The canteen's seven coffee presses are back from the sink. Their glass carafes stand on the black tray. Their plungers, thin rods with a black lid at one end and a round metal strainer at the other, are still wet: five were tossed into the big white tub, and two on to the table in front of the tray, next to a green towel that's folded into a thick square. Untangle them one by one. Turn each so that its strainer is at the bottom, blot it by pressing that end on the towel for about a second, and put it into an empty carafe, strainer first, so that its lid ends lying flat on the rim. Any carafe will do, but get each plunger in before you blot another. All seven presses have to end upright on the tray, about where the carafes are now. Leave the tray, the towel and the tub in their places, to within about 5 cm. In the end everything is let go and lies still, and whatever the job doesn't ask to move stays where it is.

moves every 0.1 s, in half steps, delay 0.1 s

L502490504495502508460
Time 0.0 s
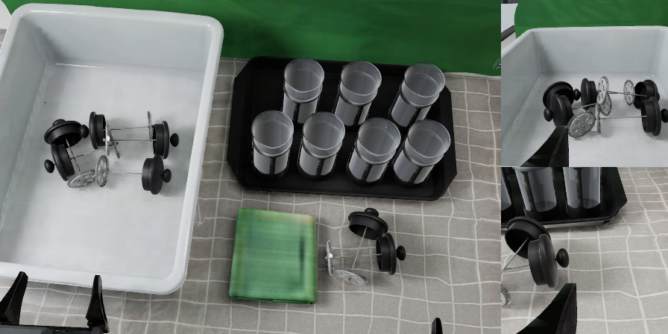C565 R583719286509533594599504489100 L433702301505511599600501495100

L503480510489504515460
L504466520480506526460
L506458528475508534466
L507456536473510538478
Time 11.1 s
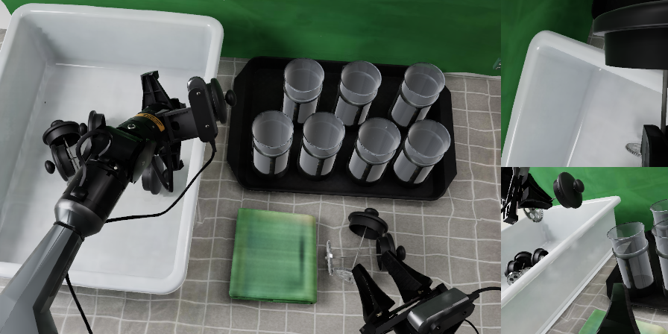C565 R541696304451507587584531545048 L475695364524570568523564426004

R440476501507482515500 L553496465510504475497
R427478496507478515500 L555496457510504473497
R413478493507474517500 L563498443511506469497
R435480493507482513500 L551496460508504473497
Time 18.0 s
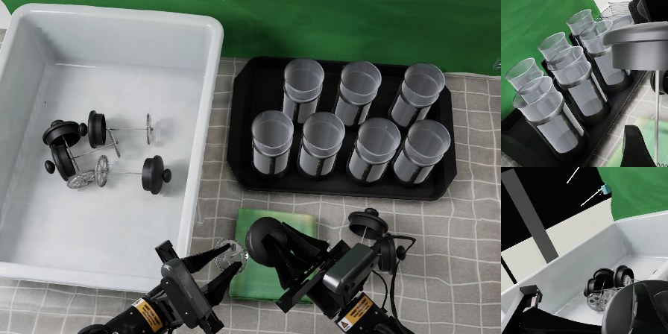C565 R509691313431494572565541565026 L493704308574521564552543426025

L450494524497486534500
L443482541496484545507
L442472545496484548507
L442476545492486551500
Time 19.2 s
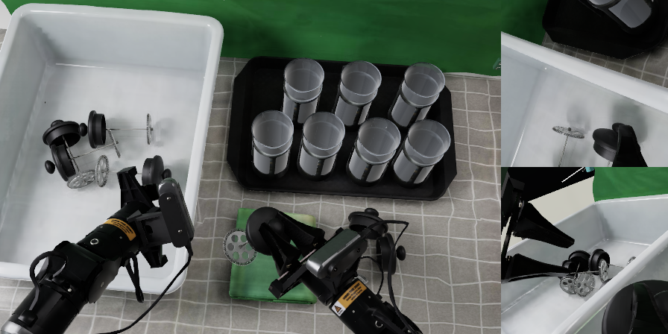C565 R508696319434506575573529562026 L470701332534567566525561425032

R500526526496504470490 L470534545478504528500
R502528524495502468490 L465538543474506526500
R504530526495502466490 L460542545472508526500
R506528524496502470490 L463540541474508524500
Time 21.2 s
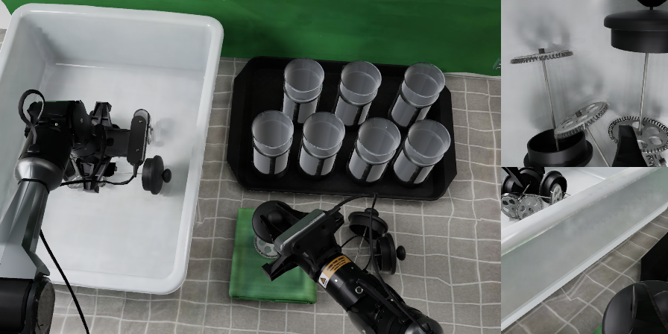C565 R509714329442534574579501561026 L442724358510597522489523403032

R512564481481500486490 L504502498
R512560481483500487490
R511544485487500489490
R509528487489500493490
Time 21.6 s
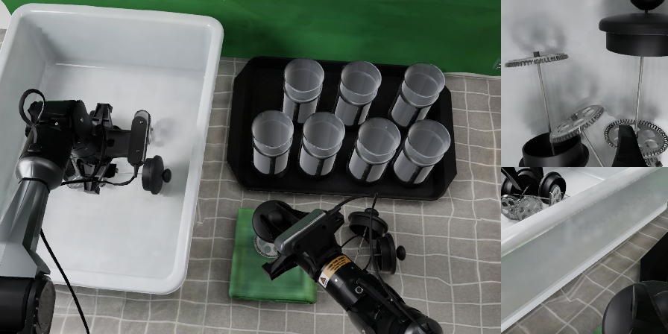C565 R509713329442534574579501561026 L443724357511597521489522403032

R507510489492500495490
R505496492494500497490
R505486494496500496490
R503478494
R502472496
R502470496
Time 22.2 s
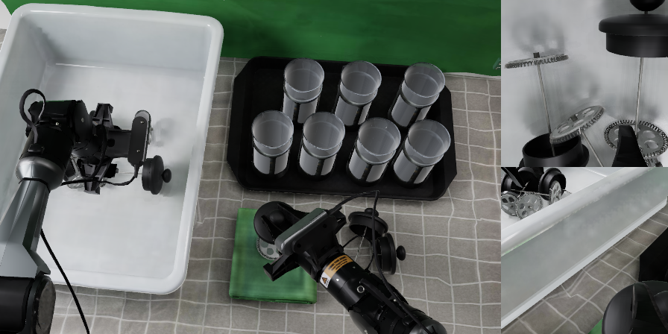C565 R509712328443536574579501561026 L443724357511597521489522403032

R500470498
R500470496
R500472496
R500470496
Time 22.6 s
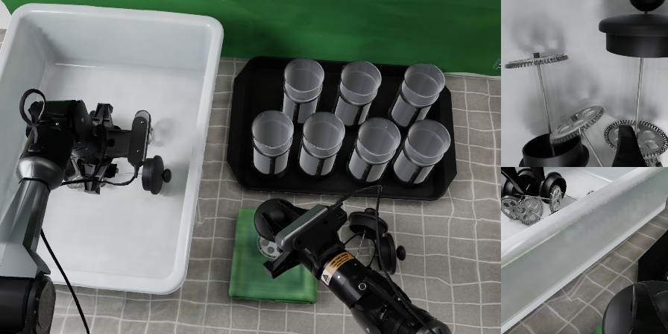C565 R509709328443537574579501561026 L443724357511597521489522403032

R500474496
R500480496
R500486496
R500488496
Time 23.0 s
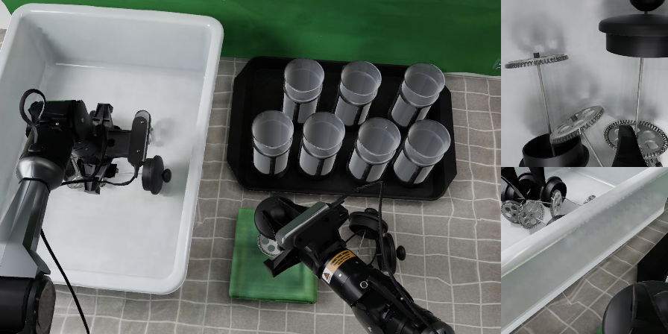C565 R509707328443537574579501561026 L443724357511597521489522403032

R500488498
R500488498
R500490498
R500494498
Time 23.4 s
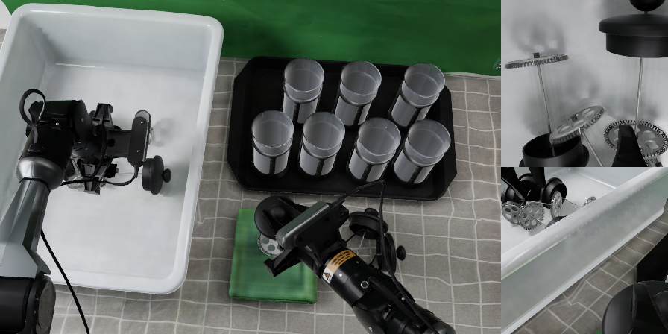C565 R510706328443537574579501561026 L443724357511597521489522403032

hold
hold
hold
R493480517 L498520504498500500500
R489462533500504500490 L497538506494500500500
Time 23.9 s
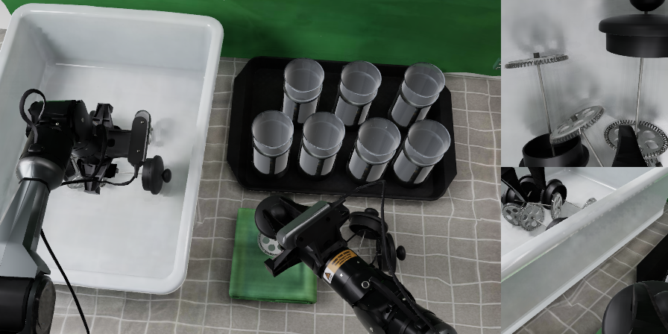C565 R509705328443536574579501561026 L443724357511597521489522403032

R488446549 L497554508492500501500
R493444555500506500490 L497562508492500501500
R495452557498508498490 L497560510
R496454554496508496490 L499554510498500500500
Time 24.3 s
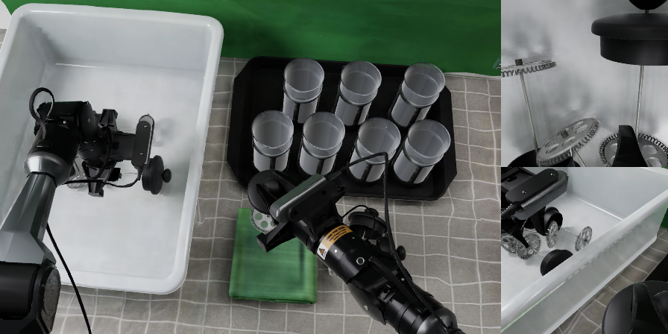C565 R507694335444534576580501559026 L443732358510598516488517402032

R498452554496508496490 L499548508498500502500
R502454554496508496490 L499542506
R505456560498508496490 L500534504
R510462567498510496490 L500530502
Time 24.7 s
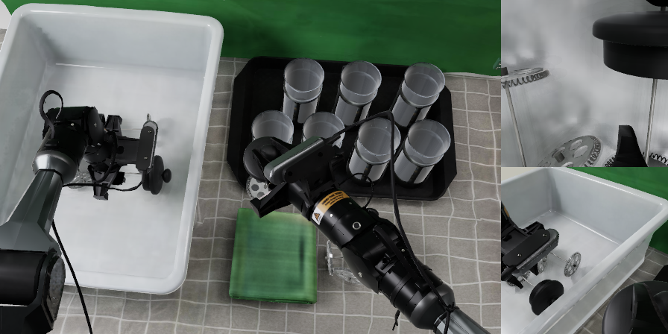C565 R506683344446534577583501556026 L443739359510598514488515402032

R510468567496510498490 L500524502
R514482577496510498490 L500522502
R515494585496512498490 L498518502
R517504585498512498490 L498516502
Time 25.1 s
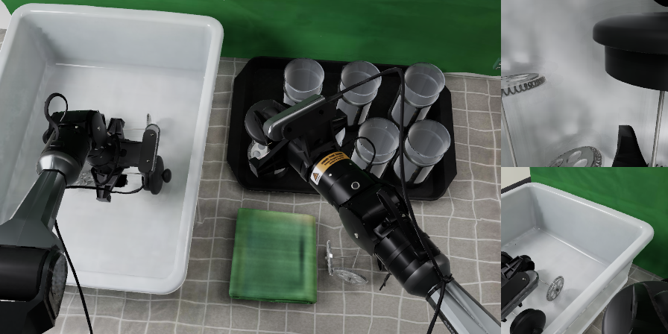C565 R507675355450533580585501552026 L443742359510598514488515402032

R519512587498512498490 L498512500
R523516588498512496490 L498510500
R525516586498512498490 L498508498
R529520586498514498490 L498508498
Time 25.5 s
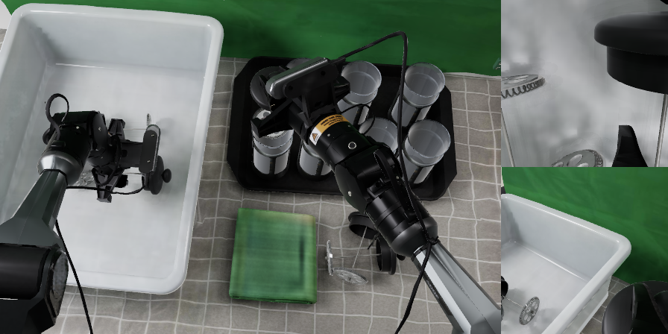C565 R509675368456533583588501547026 L443743359510598514488515402032

R533522586498514498490 L498508500
R535524581498512498490 L498506500
R541528581498512498490
R545530583498514498490
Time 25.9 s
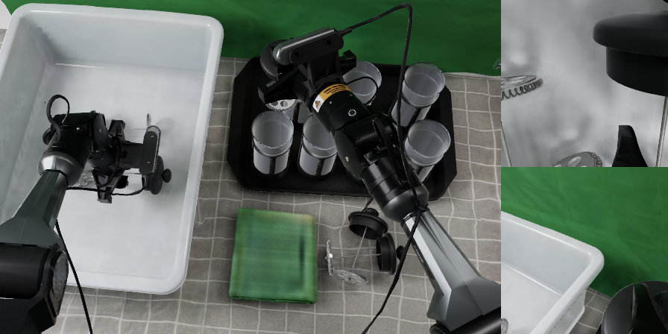C565 R514676382461533586591501541026 L443743359510598514488516402032

R542530577498512500490
R544530571498512500490 L500500500498500500468
R546532566498512500490 L500498500498500500468
R532526546498508500490 L500498500500500500482
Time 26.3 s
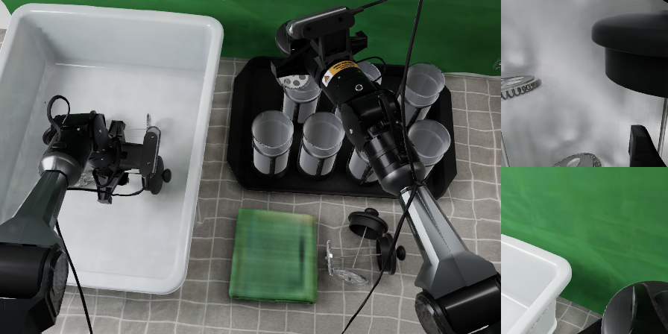C565 R520679393467533588594500535026 L443744359510598514488515402011

R520520524498506500490
R509514511 L500496502
R504510506 L500496500
R504508506 L500482500
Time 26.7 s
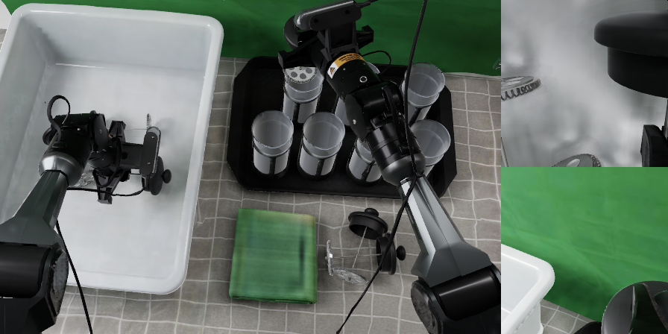C565 R523681397469533589594501533026 L443744359510599514488515402004

R504510506 L500470502
R504510506 L500450502
R504508504 L500434502
R504504502 L500424500506500500497
